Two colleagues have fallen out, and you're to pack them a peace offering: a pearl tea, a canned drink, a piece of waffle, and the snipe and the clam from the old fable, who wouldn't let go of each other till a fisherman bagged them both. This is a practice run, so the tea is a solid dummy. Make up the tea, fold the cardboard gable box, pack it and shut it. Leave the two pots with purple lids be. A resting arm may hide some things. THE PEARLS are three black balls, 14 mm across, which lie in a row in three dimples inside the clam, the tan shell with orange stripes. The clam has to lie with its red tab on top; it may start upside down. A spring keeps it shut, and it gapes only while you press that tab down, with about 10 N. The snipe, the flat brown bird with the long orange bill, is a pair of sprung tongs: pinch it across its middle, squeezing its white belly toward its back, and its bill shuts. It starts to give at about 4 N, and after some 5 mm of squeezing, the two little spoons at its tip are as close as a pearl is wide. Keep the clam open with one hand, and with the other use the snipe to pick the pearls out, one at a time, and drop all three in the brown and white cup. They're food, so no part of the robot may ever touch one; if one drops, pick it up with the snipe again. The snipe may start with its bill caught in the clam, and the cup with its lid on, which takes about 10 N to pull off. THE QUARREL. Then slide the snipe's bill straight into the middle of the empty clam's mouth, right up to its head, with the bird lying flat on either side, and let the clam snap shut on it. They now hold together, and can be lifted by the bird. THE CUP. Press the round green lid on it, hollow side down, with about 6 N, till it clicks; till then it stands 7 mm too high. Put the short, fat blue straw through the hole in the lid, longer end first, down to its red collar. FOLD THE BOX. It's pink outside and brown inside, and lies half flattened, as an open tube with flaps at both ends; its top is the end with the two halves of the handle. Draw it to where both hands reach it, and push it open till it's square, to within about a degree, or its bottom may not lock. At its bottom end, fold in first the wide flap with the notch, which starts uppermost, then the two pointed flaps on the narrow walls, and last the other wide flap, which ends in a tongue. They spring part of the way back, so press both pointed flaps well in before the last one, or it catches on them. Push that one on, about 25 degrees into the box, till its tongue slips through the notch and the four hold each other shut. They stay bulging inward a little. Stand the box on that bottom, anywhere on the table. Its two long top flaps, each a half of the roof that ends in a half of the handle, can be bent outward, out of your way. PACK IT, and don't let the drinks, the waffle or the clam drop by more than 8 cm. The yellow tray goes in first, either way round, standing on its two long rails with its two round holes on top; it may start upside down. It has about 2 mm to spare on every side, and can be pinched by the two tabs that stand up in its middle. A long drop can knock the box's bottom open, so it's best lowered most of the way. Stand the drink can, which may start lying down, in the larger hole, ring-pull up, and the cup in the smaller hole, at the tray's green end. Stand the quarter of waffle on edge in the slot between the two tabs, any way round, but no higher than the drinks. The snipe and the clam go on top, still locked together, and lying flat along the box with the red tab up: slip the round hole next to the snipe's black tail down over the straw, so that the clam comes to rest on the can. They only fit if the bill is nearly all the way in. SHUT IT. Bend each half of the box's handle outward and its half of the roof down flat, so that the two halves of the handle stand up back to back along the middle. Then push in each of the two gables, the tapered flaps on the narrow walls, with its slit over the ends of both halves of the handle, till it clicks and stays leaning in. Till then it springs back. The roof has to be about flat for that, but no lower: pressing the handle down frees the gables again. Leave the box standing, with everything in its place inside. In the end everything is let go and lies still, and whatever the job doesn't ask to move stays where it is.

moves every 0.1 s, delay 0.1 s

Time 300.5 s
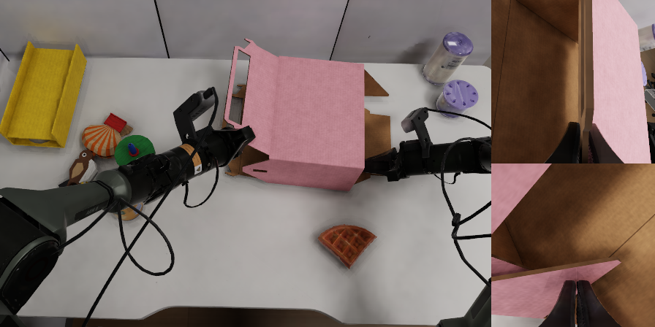C566 R565708339418555514551560562000 L506678343568547557560420494002

R471496502501502506500 L499499497
R479498499501501504500 L499499497
R487498499500500503500 L499499497
R508499497 L499499497
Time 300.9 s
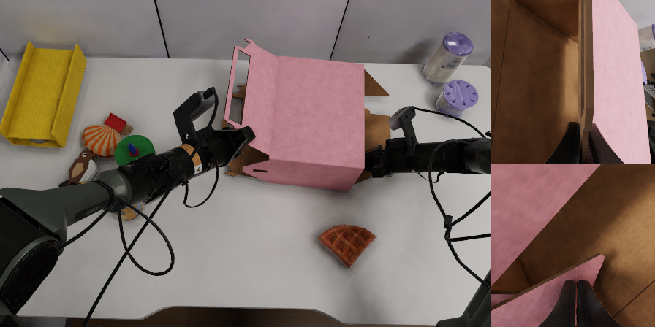C566 R558707341416551517550562561000 L506678343568547557560420494002

R524499495 L500499497
R523498495 L500499497
R526489502504499499500 L499499497
R526480509507499497500 L499499497
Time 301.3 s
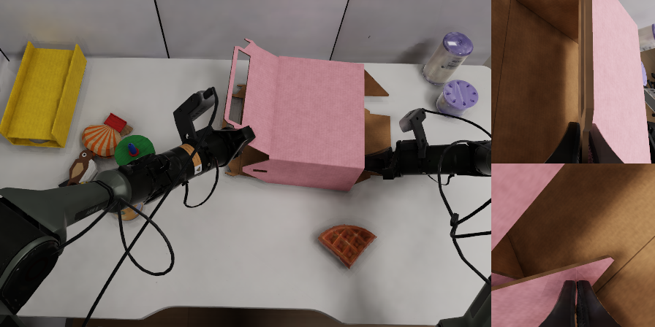C566 R564708340416551517550562561000 L506678343568547557560420494002

R521479510507499497500 L500499497
R517473518510499494500 L499499497
R512470525512499492500 L499499497
R509469528513499491500 L499499497
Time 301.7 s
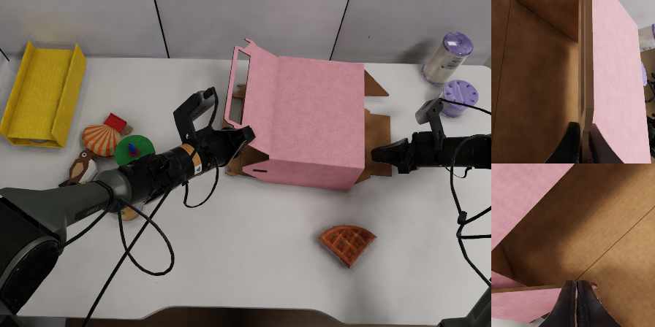C566 R571704344418554520552556564000 L506678343568547557560420494002

R509474534513500490500 L499499497
R508480538512501489500 L499499497
R508484541511502488500 L499499497
R508486543511502488500 L499499497
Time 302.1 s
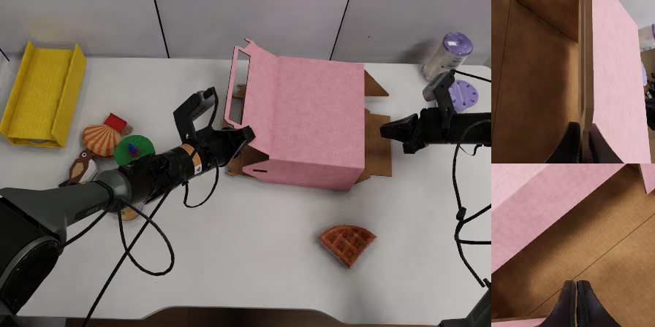C566 R575697354424559528557541571000 L506678343568547557560420494002

R508488544511503488500 L499499497
R508491545510503488500 L499499497
R505495530506502492500 L500499497
R504494530507503492500 L500499497
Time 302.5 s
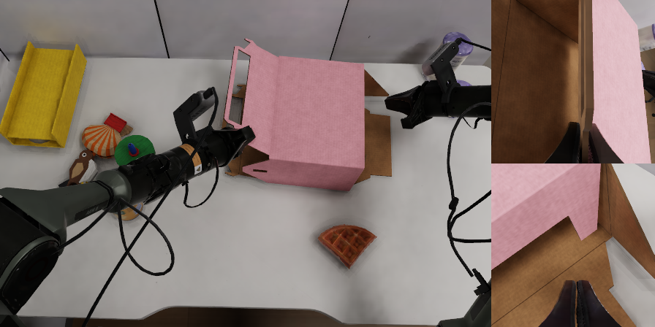C566 R578693368433565537564523574000 L506678343568547557560420494002

R503492534508503492500 L500499497
R504489543510504491500 L499499497
R502491532508503494500 L499499497
R501496532507504494500 L499499497
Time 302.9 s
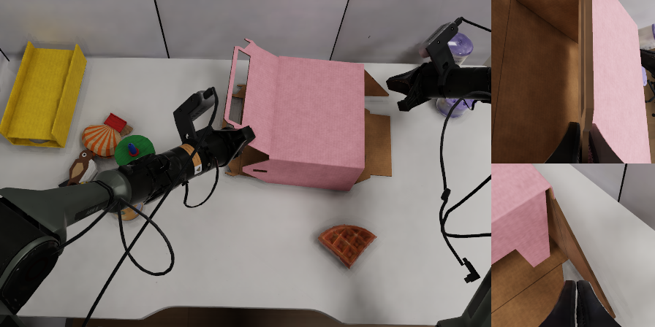C566 R580690381441567545567510573000 L506678343568547557560420494002

R501501536507504493500 L500499497
R501503542508505492500 L499499497
R500516533504505494500 L499499497
R499529521500504497500 L499499497
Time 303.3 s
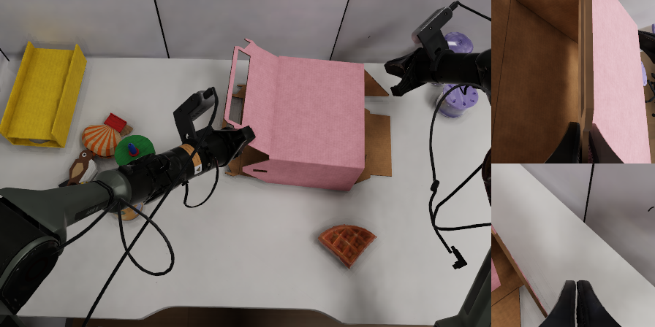C566 R581692391448568552570500571000 L506678343568547557560420494002

R498538512497503499500 L499499497
R497536496496499499500 L499499497
R497529484497496499500 L500499497
R497515471499492499500 L499499497
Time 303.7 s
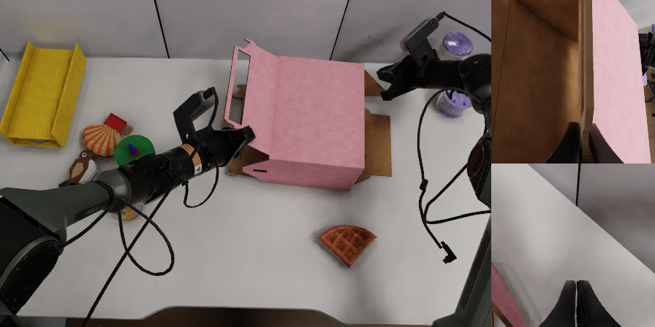C566 R580704393449571549571502570000 L506678343568547557560420494002

R497506464500490500500 L499499497
R492496463502487500500 L500499497
R486490464503484500500 L500499497
R473489469502479501500 L499499497
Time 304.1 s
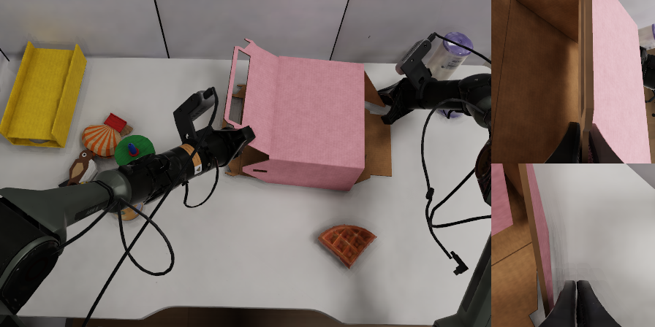C566 R579709383446572543564502577000 L506678343568547557560420494002

R465490474501477501500 L499499497
R461491483501478501500 L499499497
R460492490501479501500 L499499497
R464493497501481501500 L500499497
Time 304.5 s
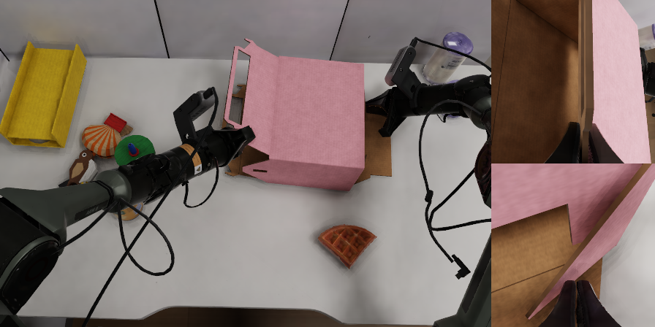C566 R571708375437572530545501589000 L506678343568547557560420494002

R465495499500483501500 L499499497
R474496498500488501500 L499499497
R483496496499493501500 L499499497
R504496494499497502500 L499499497
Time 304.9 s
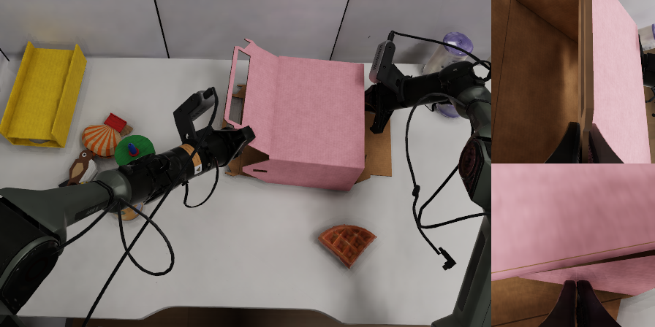C566 R564707377434572522531499595000 L506678343568547557560420494002

R520496493499498502500 L499499497
R522496494 L500499497
R529493493495504502500 L499499497
R532489491491509502500 L499499497
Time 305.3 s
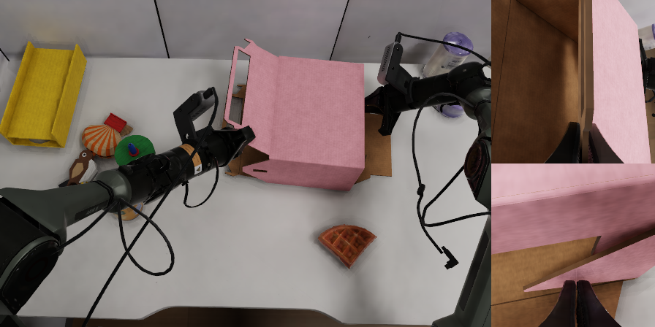C566 R569707375433571520530501595000 L506678343568547557560420494002

R527485488486514503500 L500499497
R522480488485517504500 L499499497
R515478486484519504500 L499499497
R511478486484519504500 L499499497
